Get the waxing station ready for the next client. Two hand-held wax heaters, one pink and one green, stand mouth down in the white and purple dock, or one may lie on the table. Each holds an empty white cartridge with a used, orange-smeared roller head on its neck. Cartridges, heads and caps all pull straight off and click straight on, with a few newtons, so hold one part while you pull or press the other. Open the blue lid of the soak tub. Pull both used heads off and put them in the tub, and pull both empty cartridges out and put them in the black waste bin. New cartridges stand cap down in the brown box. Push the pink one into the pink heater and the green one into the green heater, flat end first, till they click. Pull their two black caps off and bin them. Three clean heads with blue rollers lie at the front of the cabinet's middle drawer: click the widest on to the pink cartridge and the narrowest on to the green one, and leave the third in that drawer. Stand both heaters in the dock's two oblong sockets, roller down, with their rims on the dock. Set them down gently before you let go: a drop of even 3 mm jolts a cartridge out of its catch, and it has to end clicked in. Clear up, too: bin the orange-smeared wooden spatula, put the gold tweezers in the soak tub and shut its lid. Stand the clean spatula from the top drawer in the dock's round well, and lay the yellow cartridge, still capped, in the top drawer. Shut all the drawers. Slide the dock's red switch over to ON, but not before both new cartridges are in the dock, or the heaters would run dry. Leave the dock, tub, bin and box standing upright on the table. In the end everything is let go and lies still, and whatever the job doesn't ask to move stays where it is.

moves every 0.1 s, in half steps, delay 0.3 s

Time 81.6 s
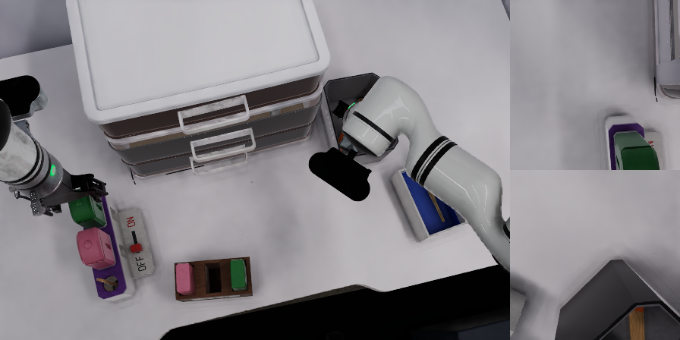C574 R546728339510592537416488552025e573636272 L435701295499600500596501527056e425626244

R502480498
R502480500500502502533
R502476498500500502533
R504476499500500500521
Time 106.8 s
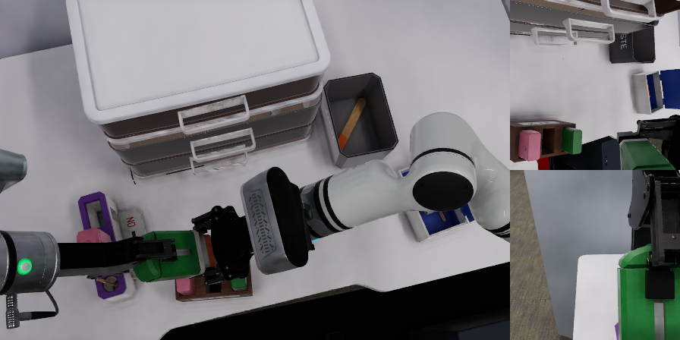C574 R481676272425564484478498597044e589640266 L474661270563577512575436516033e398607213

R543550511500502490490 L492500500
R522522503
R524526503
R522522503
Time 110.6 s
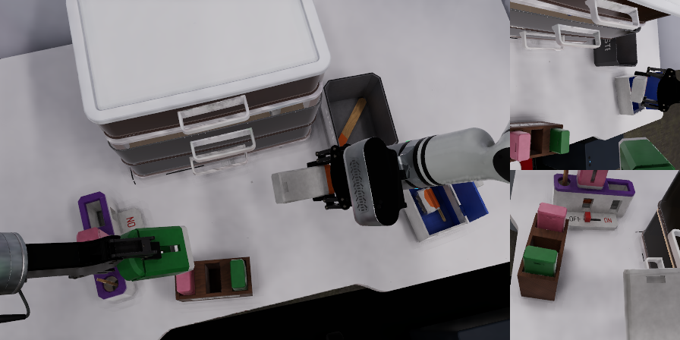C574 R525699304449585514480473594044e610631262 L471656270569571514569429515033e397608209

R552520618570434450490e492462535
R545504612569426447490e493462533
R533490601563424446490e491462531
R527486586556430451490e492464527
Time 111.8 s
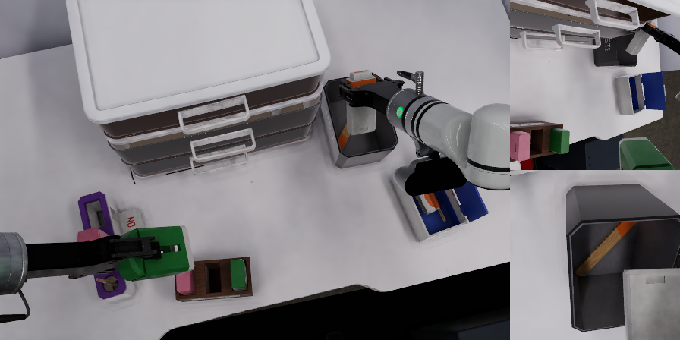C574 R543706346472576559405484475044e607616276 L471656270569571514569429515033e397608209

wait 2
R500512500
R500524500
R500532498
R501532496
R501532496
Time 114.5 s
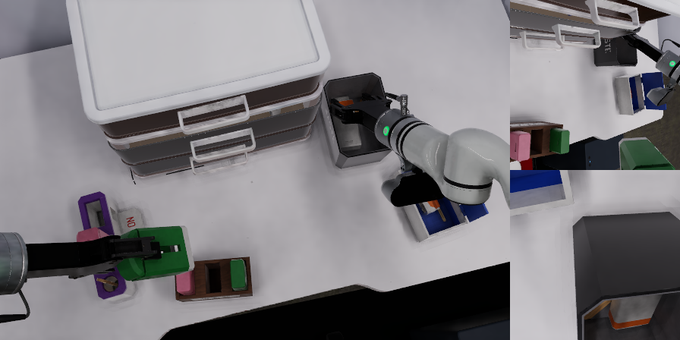C574 R543725346471575559405484474054e600630271 L471656270569571514569429515033e397608209

R503470503
R503470503
R502474502
R502486502
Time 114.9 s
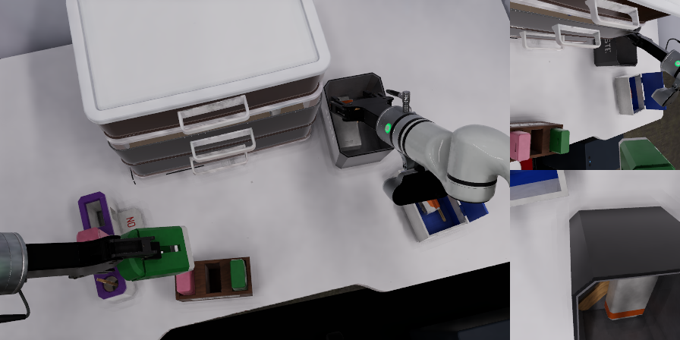C574 R543721346471575559405484475054e602627272 L471656270569571514569429515033e397608209

R502496502
hold
hold
R502498500498504502500e502498500
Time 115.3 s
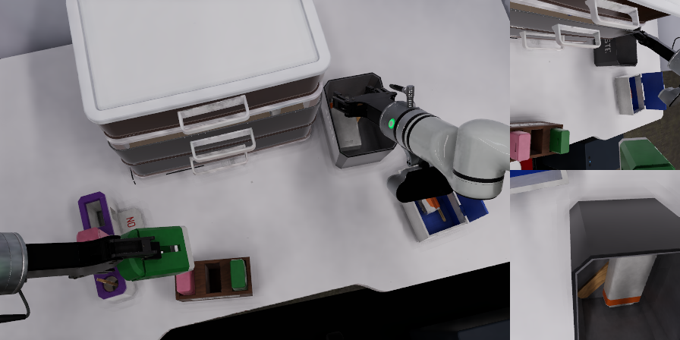C574 R543717346471575559405484474054e604624273 L471656270569571514569429515033e397608209

R503494495492516509500e503502497
R503490484484528515500e506508491
R503494466473540521500e510514484
R502496445464544525500e510518480
R490494424457542528500e511518478
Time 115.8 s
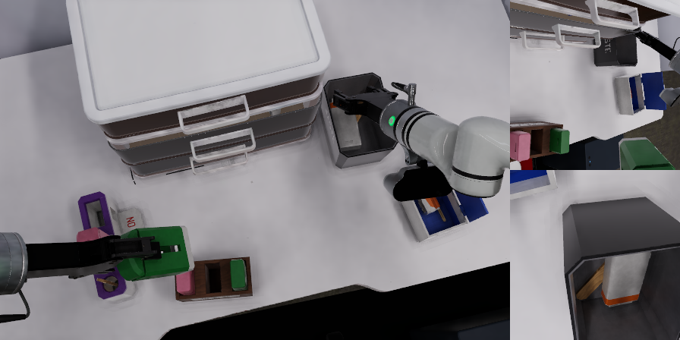C574 R544716346473576559404479483054e604625273 L471656270569571514569429515033e397608209

R481488408453538527500e511518476
R469480399453530527500e509518475
R465472398455522527500e509518475
R466468409462514523500e509514477
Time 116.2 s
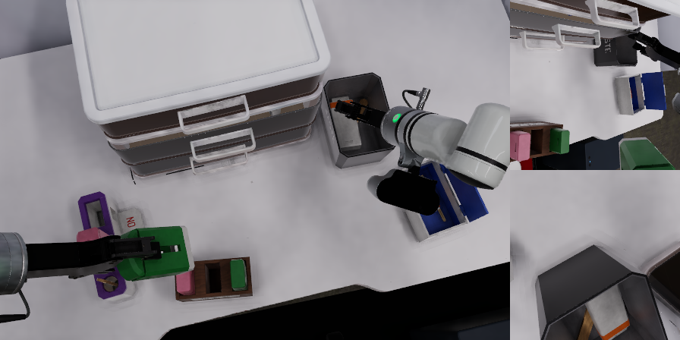C574 R543714335474585545410462520054e606628269 L471656270569571514569429515033e397607209

R473470427472508516500e508510483
R483480453483504511500e504506489
R494492480493502505500e503504495
R499500494
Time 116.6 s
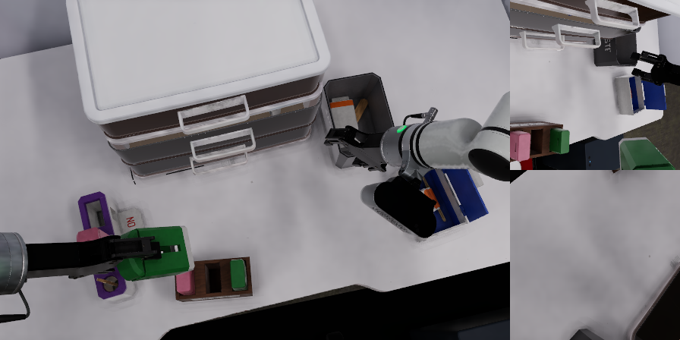C574 R536707316464590525421457544054e608631265 L471656270569571514569429515033e397607209

R497500495
R499500496
hold
hold
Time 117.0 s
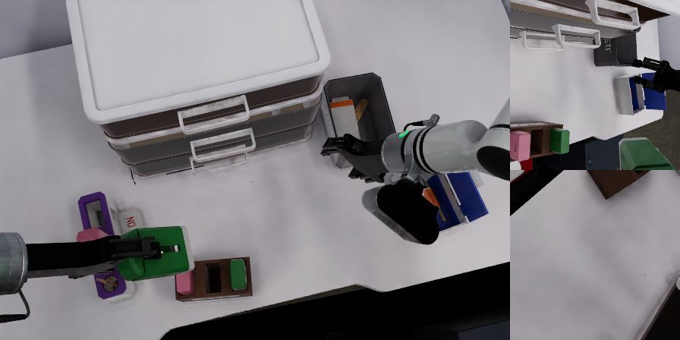C574 R535706312462590521423457547054e608632264 L471656270569571514569429515033e397607209

R494506489495500503500e501504496
R482522459481506510500e499514487
R467540423465514521500e498526473
R449546395453522529500e495538458
R434542379443530535500e491544447
R422530379438536540500e488546440
R419516393438542542500e485544435
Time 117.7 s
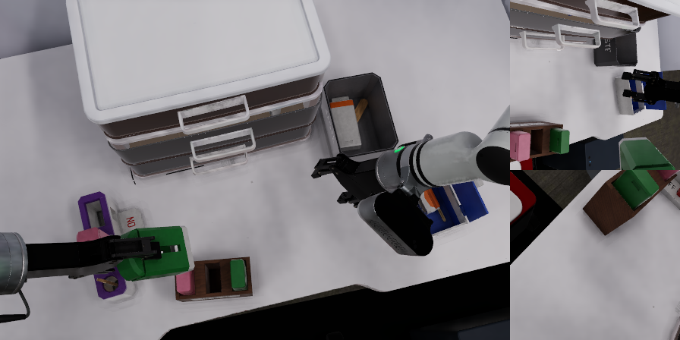C574 R531710304455589511429458556054e608634261 L471656270569571514569429515033e397607209

R420502415442546541500e483540435
R430494438447544536500e481534439
R443490461455540529500e480528449
R460492479465532521500e482520459
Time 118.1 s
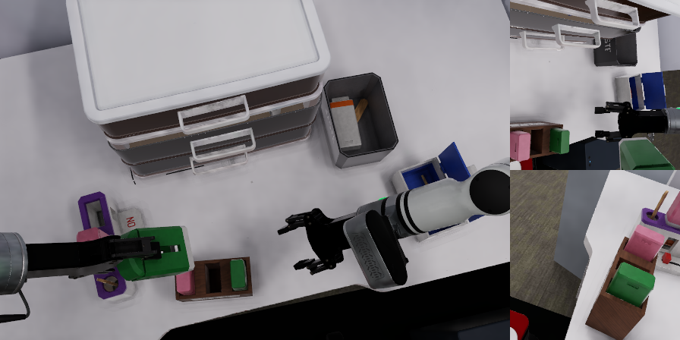C574 R516716280432573490457472586054e605643250 L471656270569571514569429515033e397607209

R477496491479520512500e489512475
R490500498491510504500e496504489
hold
hold
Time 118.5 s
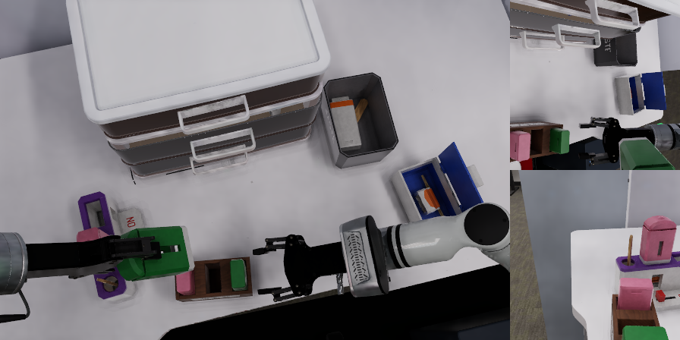C574 R503714270415552491488498599054e602649239 L471656270569571514569429515033e397607209

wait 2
R490506500500500500506
R480512498500500500505
R474514498
R474514498
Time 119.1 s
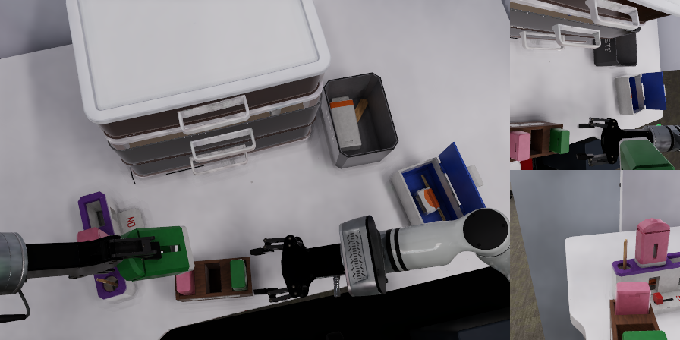C574 R502714270414551492491501600055e601650238 L471656270569571514569429515033e397607209

R474514498
R474514496
R474514496
R482508498502498500460
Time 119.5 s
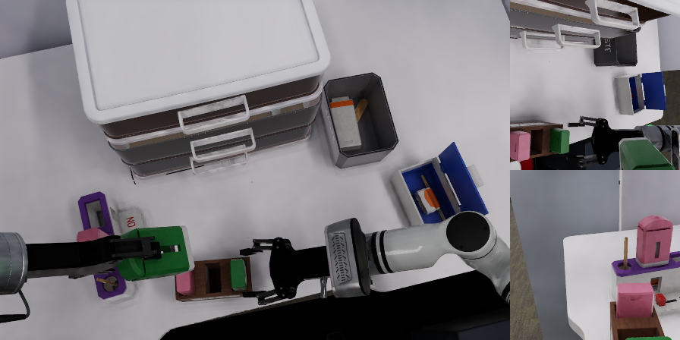C574 R497717270414551492492501600059e597651239 L471656270569571514569429515033e397607209

R492502500502498500460e500498510
R500500502500500500460e506496510
R502500502500500500460
R502500502500500500460
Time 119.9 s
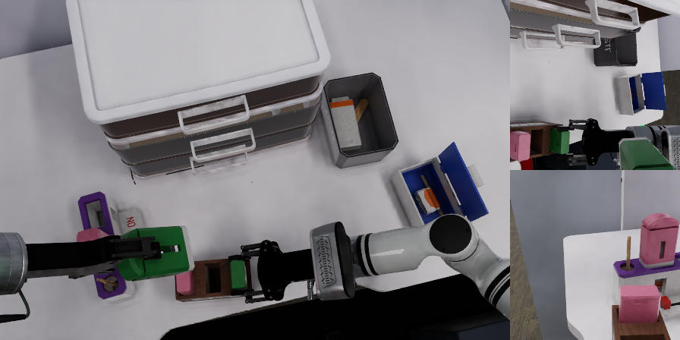C574 R493719269414551492491501600046e594652240 L471656270569571514569429515033e397607209

R500500502502500500460
R500488500
R500476500
R502470500
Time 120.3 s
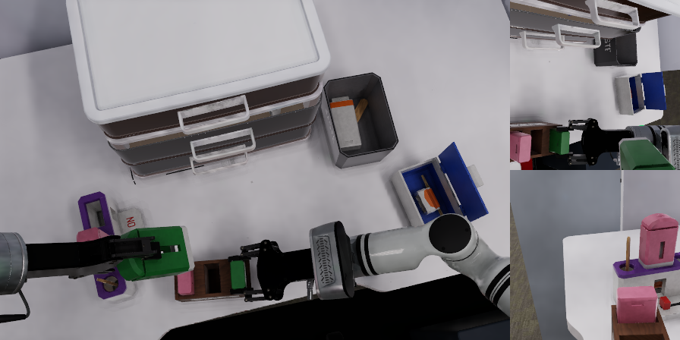C574 R493719270414551492491501600044e595651240 L471656270569571514569429515033e397607209

R502472500
R502472500
R502472500e522488513
R502472500e522486513
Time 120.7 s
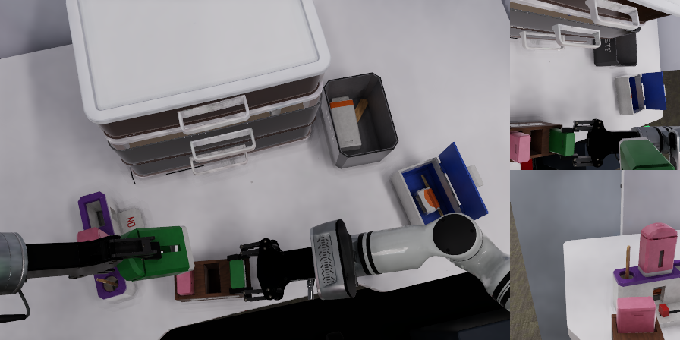C574 R493714270414551492491501600044e597651240 L471656270569571514569429515033e397607209

R502476502
R500474502
R500472500
R500470502
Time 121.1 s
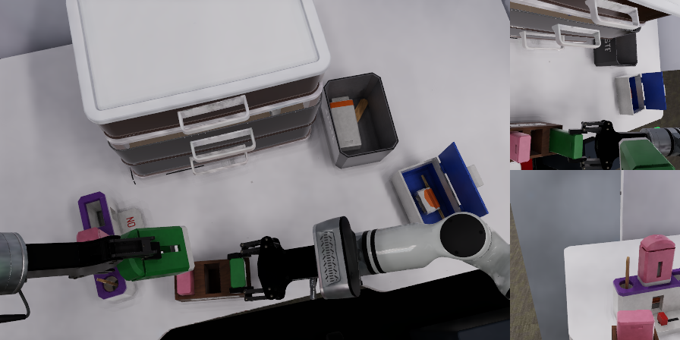C574 R493709270414551492491501600044e601649242 L471656270569571514569429515033e397607209

R500470500
R500468500
R500470500
R500470500
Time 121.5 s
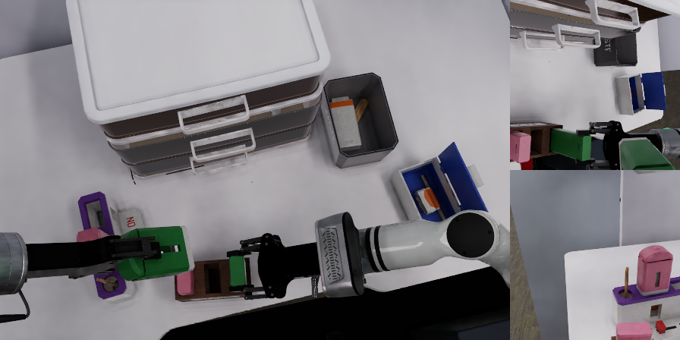C574 R493703270414551492492501600044e604647243 L471656270569571514569429515033e397607209

R498476500
R498486500
R500496502
hold
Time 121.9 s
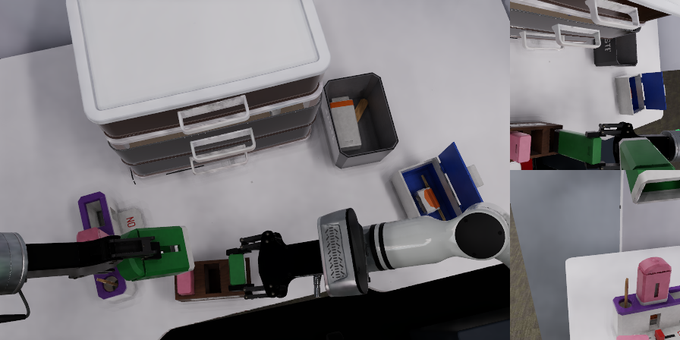C574 R493698270414551492491501600044e606645244 L471656270569571514569429515033e397607209

hold
hold
hold
hold
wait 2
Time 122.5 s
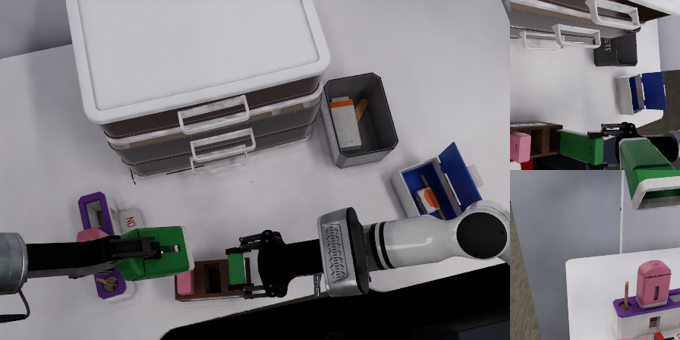C574 R493697270414551492491500600044e606645245 L471656270569571514569429515033e397607209

R500500500502498500490e500500502
R502498500508494500490e500500500
R502498498516490499490e499502496
R502498498526486502490e500504490
R505500497532482503490e499506485
R508500500536480502490e499506484
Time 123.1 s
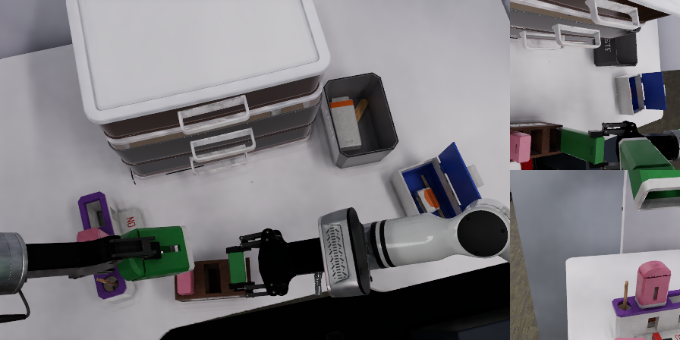C574 R494697270414551492489496599044e606645245 L471656270569571514569429515033e397607209

R508500500543478501490e498506483
R508500502547474500490e498506481
R512502503547474500490e496508481
R511502504549474498490e496506479
